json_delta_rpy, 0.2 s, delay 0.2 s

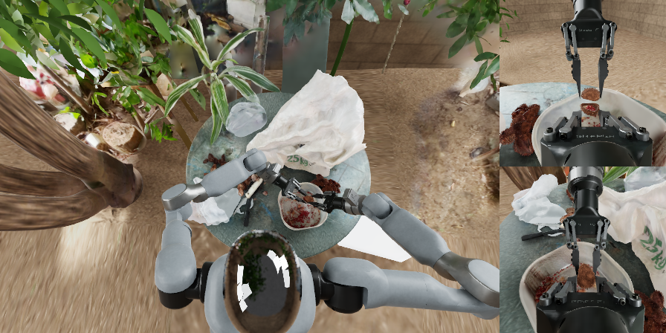R 346 -227 144, 32 63 -71, 89 -45 0, 30. L 355 -211 114, -40 -79 -46, -89 46 -1, 28. Camera -19 13 1313, 41 2 -91, 2 -100 -2

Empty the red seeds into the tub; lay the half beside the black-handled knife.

{"right": {"position": {"x": -1.1, "y": -8.1, "z": 16.2}, "rotation": {"roll": -1.8, "pitch": 1.4, "yaw": -4.0}, "grip": 0.23}, "left": {"position": {"x": -7.7, "y": -9.1, "z": -16.4}, "rotation": {"roll": 2.5, "pitch": -7.1, "yaw": 0.9}, "grip": 0.21}}
